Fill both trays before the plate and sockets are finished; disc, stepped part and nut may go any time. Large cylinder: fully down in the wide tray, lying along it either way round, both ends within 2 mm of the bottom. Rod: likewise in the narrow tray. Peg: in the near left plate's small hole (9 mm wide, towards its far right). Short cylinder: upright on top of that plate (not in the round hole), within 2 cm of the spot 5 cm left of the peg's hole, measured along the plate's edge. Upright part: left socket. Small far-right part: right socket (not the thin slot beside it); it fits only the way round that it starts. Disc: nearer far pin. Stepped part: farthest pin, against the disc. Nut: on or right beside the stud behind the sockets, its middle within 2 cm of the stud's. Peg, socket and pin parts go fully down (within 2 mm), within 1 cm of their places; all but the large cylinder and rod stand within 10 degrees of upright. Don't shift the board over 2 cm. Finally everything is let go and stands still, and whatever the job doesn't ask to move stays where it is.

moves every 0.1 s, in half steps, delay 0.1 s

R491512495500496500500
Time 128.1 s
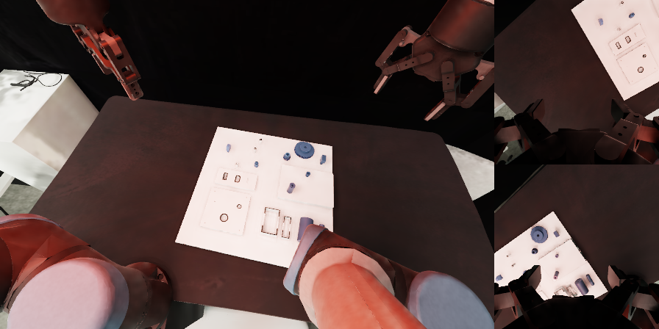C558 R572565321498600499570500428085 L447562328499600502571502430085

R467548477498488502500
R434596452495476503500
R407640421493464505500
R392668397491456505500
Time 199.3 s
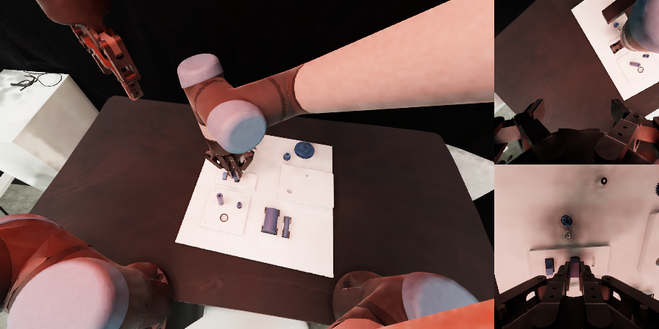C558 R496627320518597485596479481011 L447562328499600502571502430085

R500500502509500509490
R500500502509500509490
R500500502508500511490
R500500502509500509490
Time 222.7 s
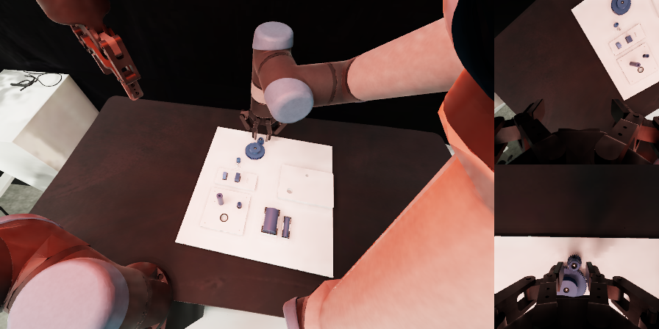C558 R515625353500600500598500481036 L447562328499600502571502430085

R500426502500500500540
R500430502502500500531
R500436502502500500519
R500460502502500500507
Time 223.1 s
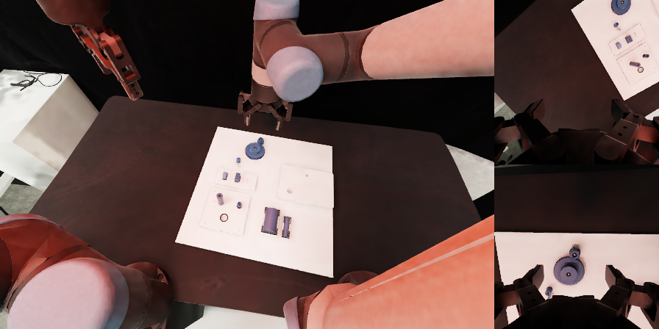C558 R515612353500600500598500481085 L447562328499600502571502430085

R500480502
R500496500
R500496500
R500496500
R500496500
hold
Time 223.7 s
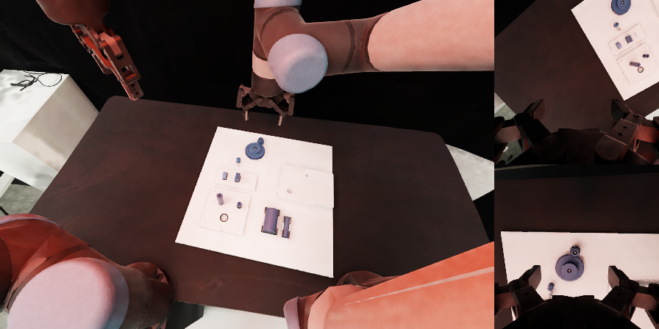C558 R515609353500600500598500481085 L447562328499600502571502430085

hold
hold
hold
hold
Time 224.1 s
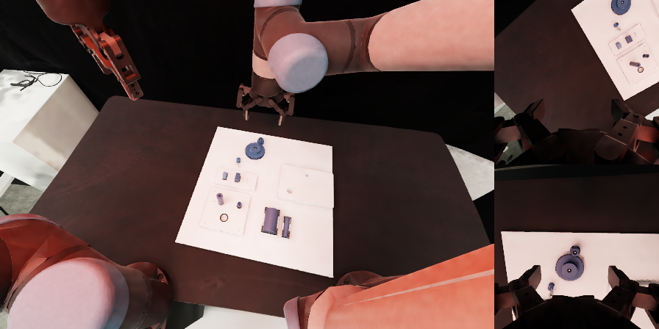C558 R515609353500600500598500481085 L447562328499600502571502430085

hold
hold
hold
hold
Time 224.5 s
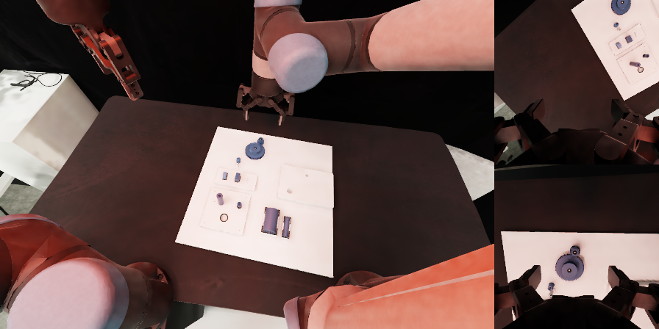C558 R515609353500600500598500481085 L447562328499600502571502430085

hold
hold
hold
hold
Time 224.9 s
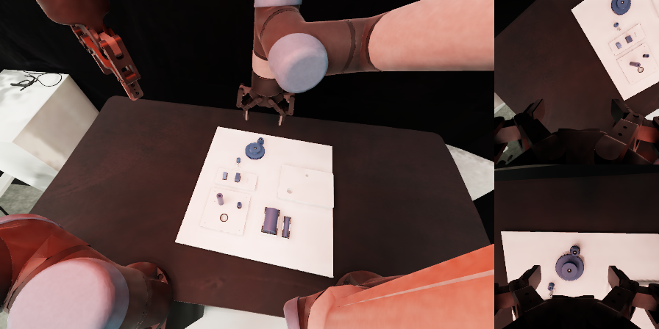C558 R515609353500600500598500480085 L447562328499600502571502430085

done
